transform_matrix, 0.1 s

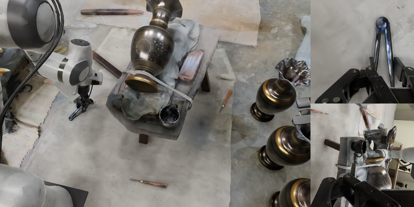R 300 -302 470, -12 90 -42, -9 41 91, 86. L 427 405 14, -31 16 -94, 46 89 0, 35. Camera 3 -46 899, 51 11 -86, 22 -98 0
right matrix: -0.988 -0.094 -0.121 0.300 -0.149 0.412 0.899 -0.302 -0.035 0.906 -0.421 0.470; gripper: 0.086
left matrix: -0.831 0.464 -0.308 0.427 0.436 0.886 0.157 0.405 0.345 -0.004 -0.939 0.014; gripper: 0.035

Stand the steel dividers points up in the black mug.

right matrix: -0.988 -0.095 -0.122 0.300 -0.151 0.413 0.898 -0.302 -0.034 0.906 -0.422 0.470; gripper: 0.085
left matrix: -0.830 0.464 -0.310 0.427 0.437 0.886 0.155 0.403 0.347 -0.007 -0.938 0.017; gripper: 0.034
